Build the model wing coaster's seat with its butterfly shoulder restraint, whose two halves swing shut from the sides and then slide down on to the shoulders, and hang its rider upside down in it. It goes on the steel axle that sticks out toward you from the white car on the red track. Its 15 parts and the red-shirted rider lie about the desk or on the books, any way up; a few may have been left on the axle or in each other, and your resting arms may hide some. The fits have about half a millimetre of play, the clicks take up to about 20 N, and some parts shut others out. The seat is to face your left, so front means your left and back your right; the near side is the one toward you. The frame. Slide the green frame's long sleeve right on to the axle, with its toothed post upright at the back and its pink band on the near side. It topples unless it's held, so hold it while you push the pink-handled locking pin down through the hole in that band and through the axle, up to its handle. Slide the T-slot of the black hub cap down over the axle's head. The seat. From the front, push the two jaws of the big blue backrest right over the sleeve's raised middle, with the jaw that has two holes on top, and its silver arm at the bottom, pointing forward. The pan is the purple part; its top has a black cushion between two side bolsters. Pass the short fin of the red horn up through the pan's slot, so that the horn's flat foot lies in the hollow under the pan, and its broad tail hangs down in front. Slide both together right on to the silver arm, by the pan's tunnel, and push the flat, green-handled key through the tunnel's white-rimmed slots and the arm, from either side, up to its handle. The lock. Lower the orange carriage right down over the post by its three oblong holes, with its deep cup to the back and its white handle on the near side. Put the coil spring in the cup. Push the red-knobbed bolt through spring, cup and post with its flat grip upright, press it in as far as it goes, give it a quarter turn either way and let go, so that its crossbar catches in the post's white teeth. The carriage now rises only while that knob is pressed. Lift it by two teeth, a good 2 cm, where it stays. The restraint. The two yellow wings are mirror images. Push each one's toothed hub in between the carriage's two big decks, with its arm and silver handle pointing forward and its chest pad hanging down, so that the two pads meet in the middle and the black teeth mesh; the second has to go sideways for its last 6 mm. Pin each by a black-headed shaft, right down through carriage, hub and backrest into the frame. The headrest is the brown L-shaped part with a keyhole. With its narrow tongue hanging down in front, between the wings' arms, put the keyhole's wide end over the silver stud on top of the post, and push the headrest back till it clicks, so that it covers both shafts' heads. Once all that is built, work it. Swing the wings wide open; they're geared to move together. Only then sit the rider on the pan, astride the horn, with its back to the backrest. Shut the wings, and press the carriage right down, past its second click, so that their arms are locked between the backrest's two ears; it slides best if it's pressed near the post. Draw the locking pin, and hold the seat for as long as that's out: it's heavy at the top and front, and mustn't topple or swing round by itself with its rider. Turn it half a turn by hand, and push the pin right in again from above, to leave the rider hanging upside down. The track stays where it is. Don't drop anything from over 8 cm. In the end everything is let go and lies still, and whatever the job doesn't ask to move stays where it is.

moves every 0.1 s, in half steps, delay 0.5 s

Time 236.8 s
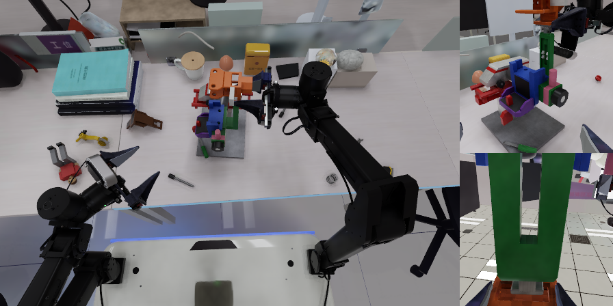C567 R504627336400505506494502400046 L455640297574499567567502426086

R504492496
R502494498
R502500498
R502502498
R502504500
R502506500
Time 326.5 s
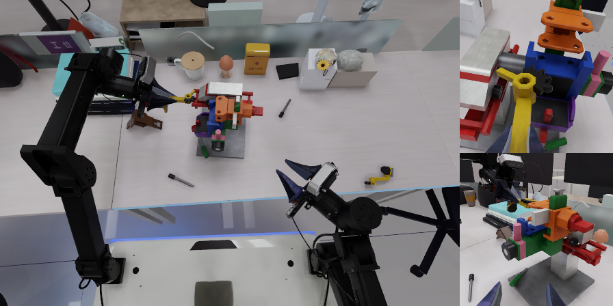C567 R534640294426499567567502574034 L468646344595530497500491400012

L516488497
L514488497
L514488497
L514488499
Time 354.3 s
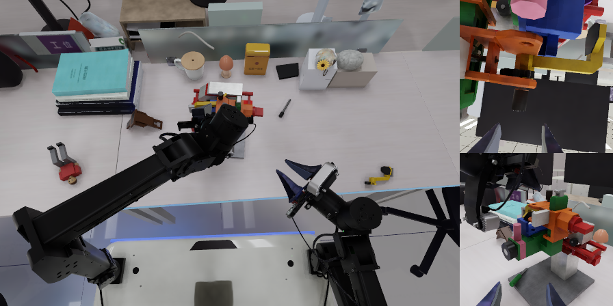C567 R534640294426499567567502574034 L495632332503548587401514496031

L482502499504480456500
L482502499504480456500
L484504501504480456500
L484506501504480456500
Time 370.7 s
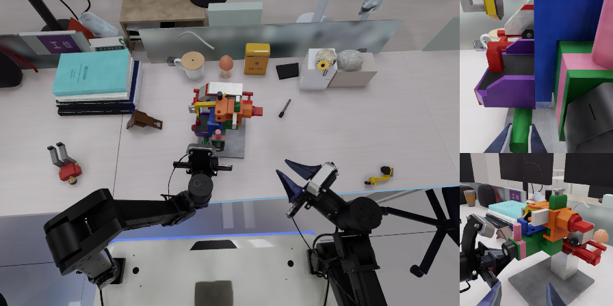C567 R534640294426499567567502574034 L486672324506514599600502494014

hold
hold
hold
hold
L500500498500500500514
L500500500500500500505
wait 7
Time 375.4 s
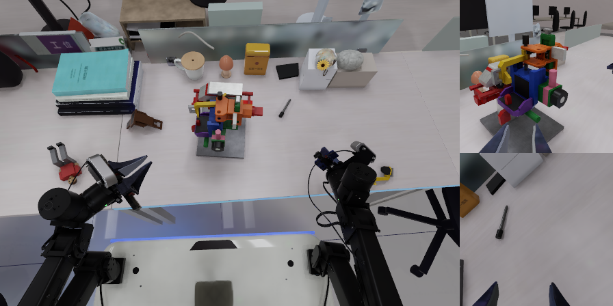C567 R580671317509550586572556460039 L455640297574498567567501426019

R559526477488542505500
R559526473488542503500
R558524469488544501500
R556522465490544499500
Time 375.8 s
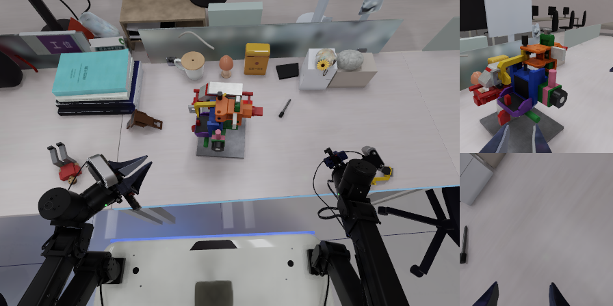C567 R591677315527559576556555438039 L455640297575498567567501425019

R554520465490542499500
R537512476494528500500
R531508478496524498500
R529508475494524498500
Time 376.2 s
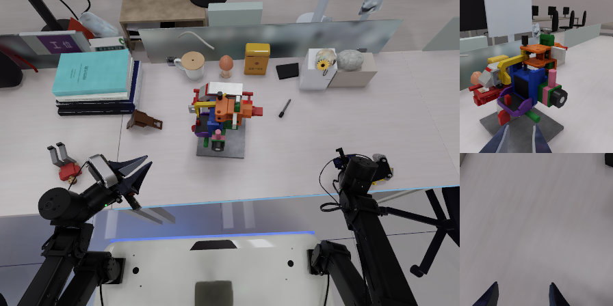C567 R603683310546566560534549420039 L455640297575498567567501425019

R531508474494526498500
R525506479496520498500
R521504481496518496500
R517502483496516496500
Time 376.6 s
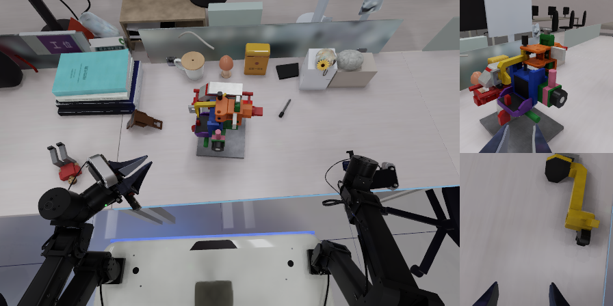C567 R609686305555568548519545413039 L455640297575498567567501425019

R517502483496514496500
R517502485496512498500
R517502485496514498500
R517500485496514496500
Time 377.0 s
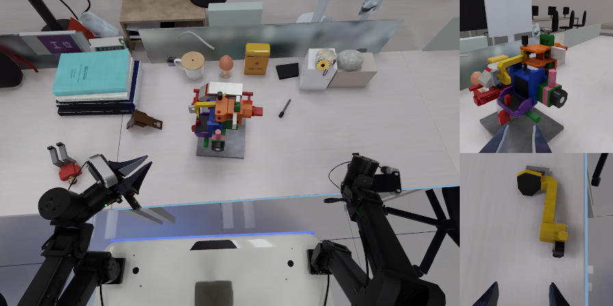C567 R613688302560569540511543411039 L455640297575498567567501425019

R513500487496510496500
R509498490498506498500
R506498492
R504498494
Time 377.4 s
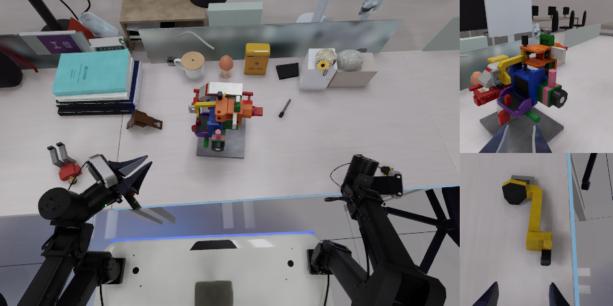C567 R615688300564569535504542409039 L455640297575498567567501425019

R502498496
R502498496
R504498496
R502498496
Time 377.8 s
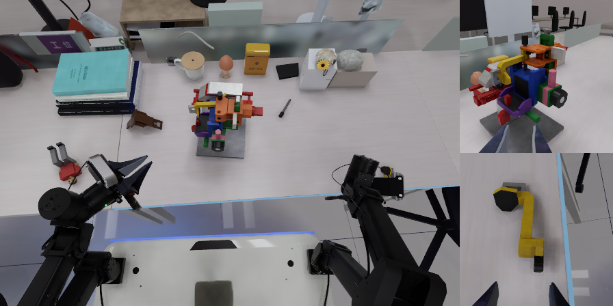C567 R616689299565569533502541409039 L455640297575498567567501425019

hold
hold
hold
hold
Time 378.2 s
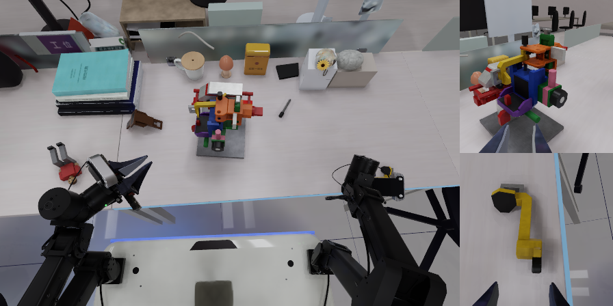C567 R616688299565569532501541409039 L455640297575498567567501425019

R518516507
R533528514500502500500
R525522517
R517518519
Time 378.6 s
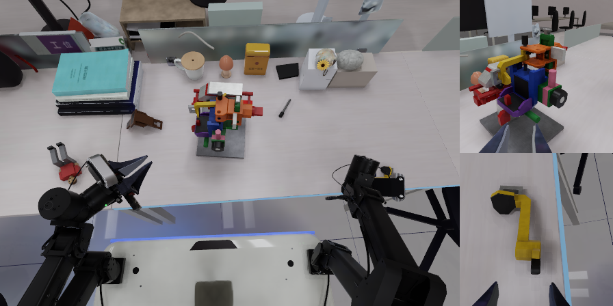C567 R617688299566569532501541409039 L455640297575498567567501425019

R517520517
R517520515
R513516515504498500500
R507512510
R506510508
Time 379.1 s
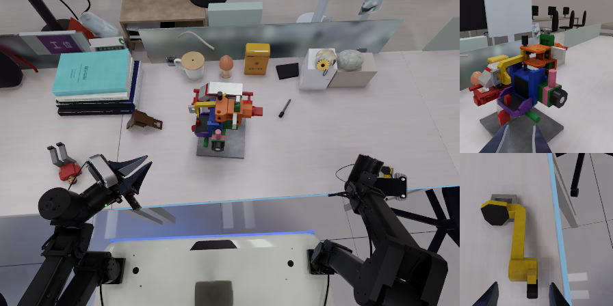C567 R622692300567568529498541409039 L455640297575498567567501425019

R506512508
R505514510
R507514510
R507510510
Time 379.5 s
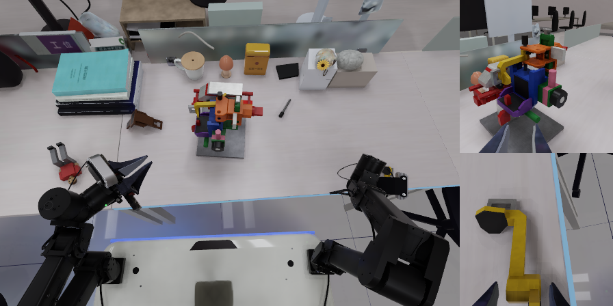C567 R625696302567568530498542409039 L455640297575498567567501425019

R504504508502496502461
R500500508502496502461
R498500506500496502477
R496502506500496500477
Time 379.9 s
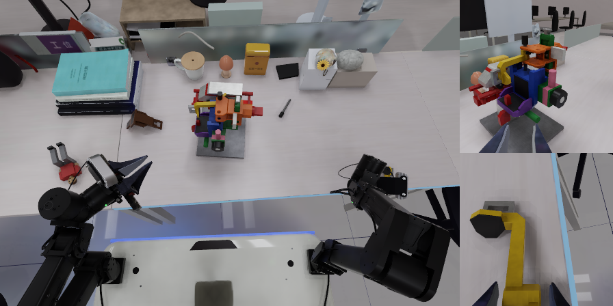C567 R627698302567568529498541409039 L455640297575498567567501425019

R496502504500496500477
R498502504
hold
hold
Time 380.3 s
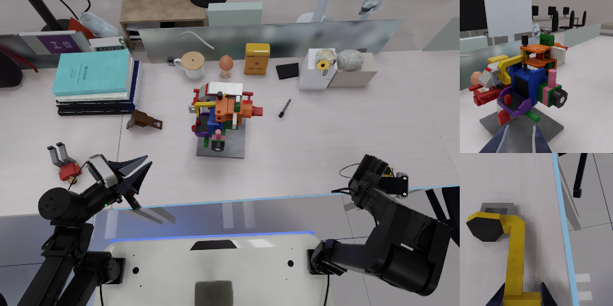C567 R628698303567568530498542409024 L455640297575498567567501425019

hold
hold
R500500500 L498502508497500510508
L497504518495500518508
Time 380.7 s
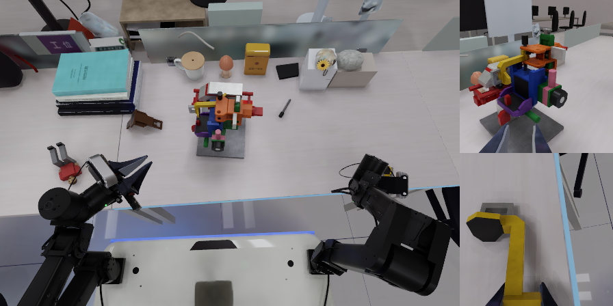C567 R628698303566568530499541409024 L455640297575498567567501425019

L493508524493502528505
L491512524490504532500
L491512518488508535500
L489514513486510537500
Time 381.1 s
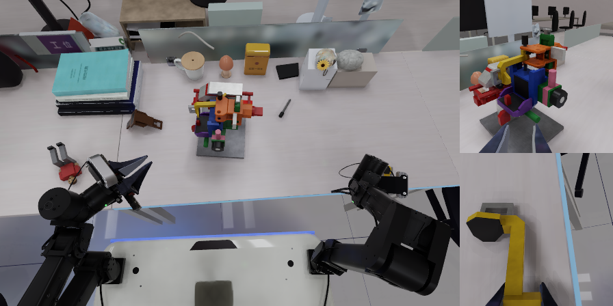C567 R628698303566568530499542409024 L455640298575501567566503425023

L490512503486516537500
L490512495486518535500
L491506486486524531500
L489500479486528529500
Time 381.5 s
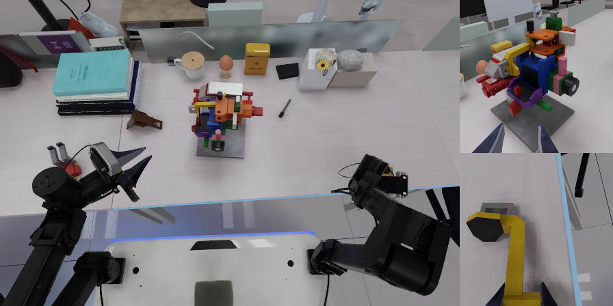C567 R628698303566568530499542409024 L453641303574517565564511424026

L492492468485532525500
L494486460485534521500
L496478454485534515500
L498474452488534509500
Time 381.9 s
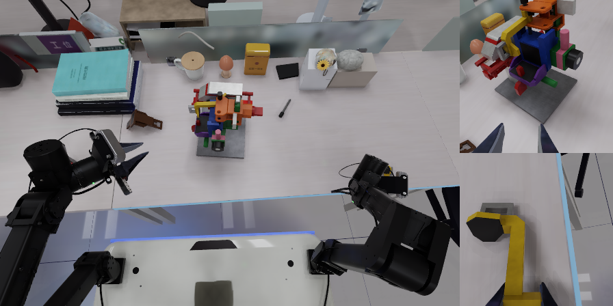C567 R627698303566568531499542409024 L451640305574538555553518417026

R500470500 L502484464490522501500
R500442500 L505496476494512498500
R494428508496492496490 L505500486496504496500
R483436513492482496490 L504496492
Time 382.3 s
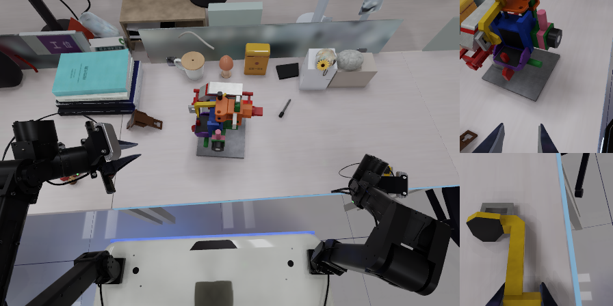C567 R627698303566568531499542409024 L448636300576555536531518407026

R471460521488472493490 L506496492
R462478530488464491490 L506496492
R460486534489460489490 L504498494
R460484534491460488490 L502498496
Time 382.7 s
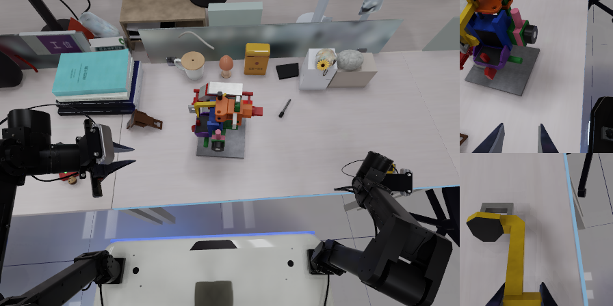C567 R627689305566568533501543410024 L448635297577557529524517404026

R458482534493460488490
R458482534495460488490
R458480532495460486490
R456480532495460484490
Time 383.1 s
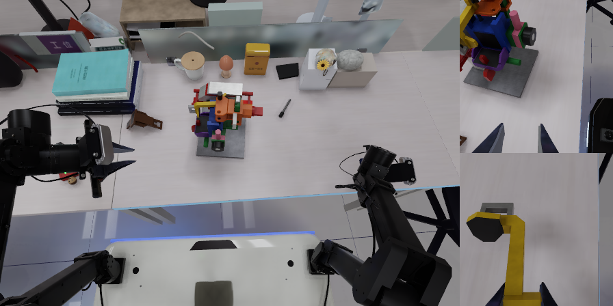C567 R620684310560568542523536409024 L448634297578556528524516404026

R456480530497460484490
R457480528497460484490
R455480526499462482490
R453478526499462482490
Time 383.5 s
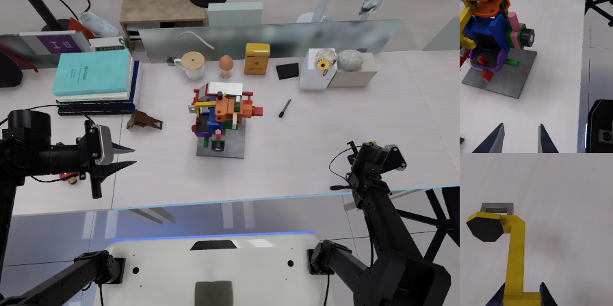C567 R611682315551567554548529417024 L448634296578555528524515404026

R453478526499462482490
R451476523501460480490
R451474521503460480490
R451474521503462480490
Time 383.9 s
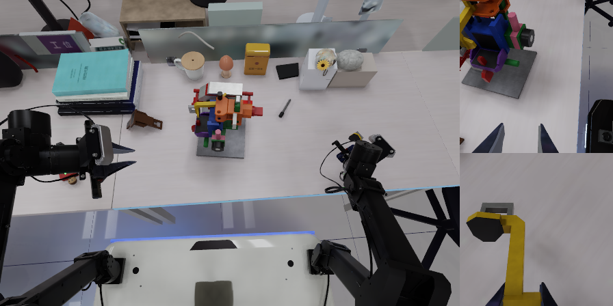C567 R602679320541565564571522433024 L448634296578555528524515404026

R453478518503464482490
R459480514505470484490
R467480512505476486490
R484486509505486490490
